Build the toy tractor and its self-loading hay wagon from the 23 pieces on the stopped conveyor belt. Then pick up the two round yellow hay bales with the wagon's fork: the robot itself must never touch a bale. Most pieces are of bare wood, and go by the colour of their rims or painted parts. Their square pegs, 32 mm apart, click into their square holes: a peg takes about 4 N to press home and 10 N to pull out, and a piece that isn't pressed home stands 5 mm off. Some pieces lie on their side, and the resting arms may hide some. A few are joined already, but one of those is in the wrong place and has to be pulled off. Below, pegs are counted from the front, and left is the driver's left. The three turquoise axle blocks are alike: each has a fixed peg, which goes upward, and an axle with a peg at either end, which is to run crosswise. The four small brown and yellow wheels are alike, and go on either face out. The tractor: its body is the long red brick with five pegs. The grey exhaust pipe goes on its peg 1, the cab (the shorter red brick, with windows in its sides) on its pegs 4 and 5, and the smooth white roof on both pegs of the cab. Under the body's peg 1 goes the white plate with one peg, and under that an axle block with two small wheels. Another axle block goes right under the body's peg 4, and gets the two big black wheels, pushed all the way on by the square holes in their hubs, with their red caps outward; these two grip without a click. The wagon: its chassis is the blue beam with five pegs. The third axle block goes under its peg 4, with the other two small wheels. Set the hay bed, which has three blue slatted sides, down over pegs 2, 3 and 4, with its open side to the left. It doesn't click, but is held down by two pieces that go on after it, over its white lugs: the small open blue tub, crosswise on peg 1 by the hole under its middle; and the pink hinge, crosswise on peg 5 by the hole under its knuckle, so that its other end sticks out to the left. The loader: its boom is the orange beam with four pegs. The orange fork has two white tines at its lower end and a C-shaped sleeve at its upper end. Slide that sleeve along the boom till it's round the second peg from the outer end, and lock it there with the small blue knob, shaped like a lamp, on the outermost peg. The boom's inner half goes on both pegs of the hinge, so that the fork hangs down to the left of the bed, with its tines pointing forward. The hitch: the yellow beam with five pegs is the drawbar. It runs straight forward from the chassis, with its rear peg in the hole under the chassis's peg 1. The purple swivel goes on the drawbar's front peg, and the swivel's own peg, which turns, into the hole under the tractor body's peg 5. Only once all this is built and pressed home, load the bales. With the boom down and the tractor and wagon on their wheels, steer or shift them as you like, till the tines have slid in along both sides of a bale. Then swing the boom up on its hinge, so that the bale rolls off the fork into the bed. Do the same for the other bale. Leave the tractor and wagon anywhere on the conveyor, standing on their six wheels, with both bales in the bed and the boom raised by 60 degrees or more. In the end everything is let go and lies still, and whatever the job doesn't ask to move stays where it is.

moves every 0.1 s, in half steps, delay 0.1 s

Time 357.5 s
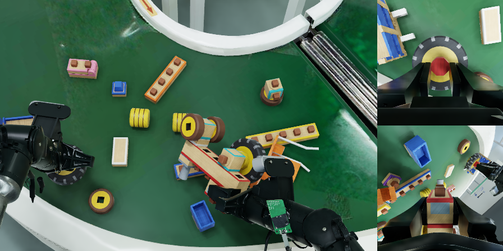C563 R516717326435558549427435479031 L440731344504596526401500515024

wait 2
L525490503504490491490
R500500500500500498490 L548482506506482480490
L577470507510472467490
R500502500501500496490 L595464507512468459490
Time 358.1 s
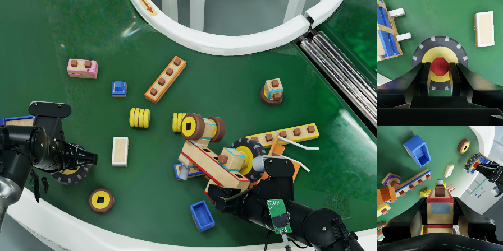C563 R516717326435558549427435480031 L444729344508596528401505509024

L609454506511464453490
L615452503509460447490
R500500500501498496490 L618448496504460442490
L617444494502460440490
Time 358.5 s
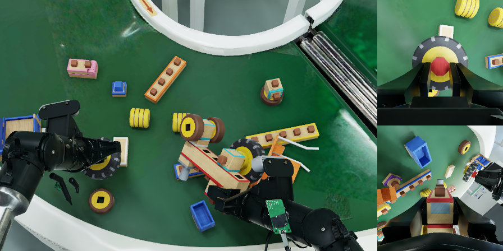C563 R516717326435559549426436479031 L460722344524591535405529490024

R500500502501500496490 L614442487497460437490
L611440483493462436490
R500502502501500496490 L606436478489464435490
R503500504 L603434475487464435490
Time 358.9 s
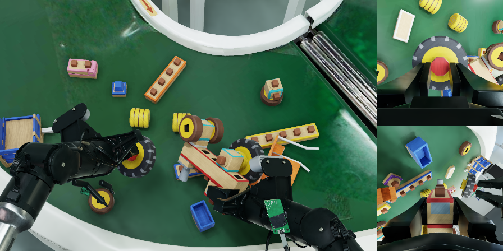C563 R516718325436560548425438478031 L477713341542581540422555470024

R503498505 L596434472483466438490
R503498505501502496490 L590434471479468439490
R503498505 L576440474480472443490
R503500504 L567442476481476449490
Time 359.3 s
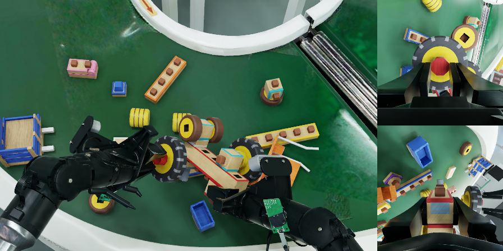C563 R516717326437561548424439478031 L492703335558570542448571453024

R503500504501500496490 L556452482483480457490
R503500505 L546456486484484462490
R503500504 L532470497490488473490
L522480506496490480490
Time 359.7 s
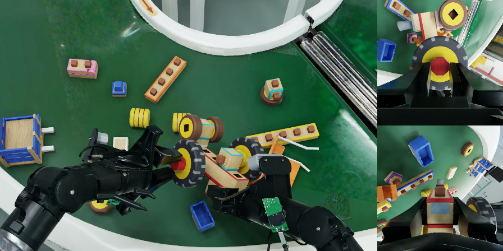C563 R516718326438562548423440478031 L499697330567563541466574442024

L515486511499492486490
L513488512500494490490
L510490510500494490490
L510490510500496490490
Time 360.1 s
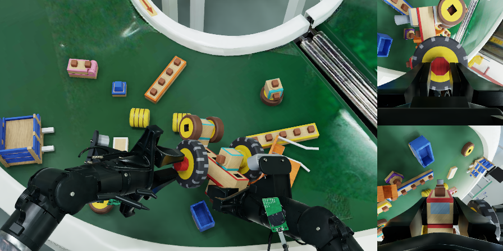C563 R516718326438562548423440478031 L500696330568561541470574440024

L510492510500496492490
L506496507
L503500505
L502504502
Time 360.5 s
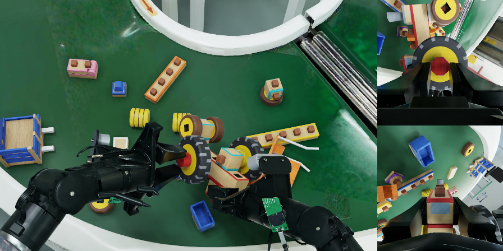C563 R516718326438562548423440478031 L501694331569558543474576440024

L502504500
hold
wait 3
R498498500 L510510500502500502490
L523518501503500504490
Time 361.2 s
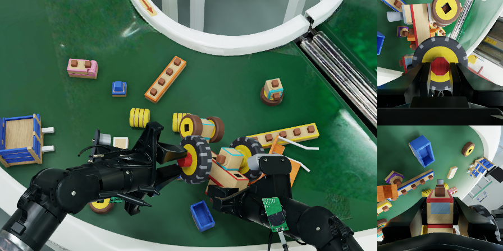C563 R517718326438562548423440478031 L502695331570558542474575440024

L519516504
L510510510
L500504508
L497500507
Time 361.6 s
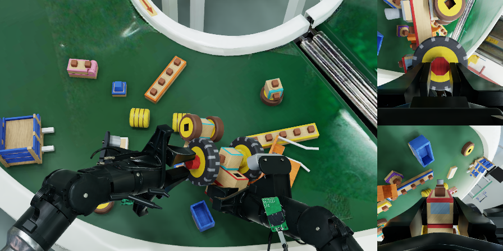C563 R516717326438562548423440478031 L505697331569559542473575440024

L497496505
L496496503
L496496503
L496496503
L496496503
L498496502
L498496502
